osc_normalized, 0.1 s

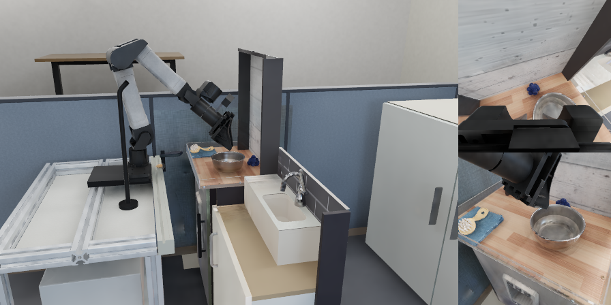R 323 20 70, 73 -27 -63, -35 -94 0, 34. Camera 60 -1279 486, 19 93 -32, 98 -20 0

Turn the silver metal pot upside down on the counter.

[0.008, -0.005, -0.015, 0.000, 0.000, 0.000, 0.07]
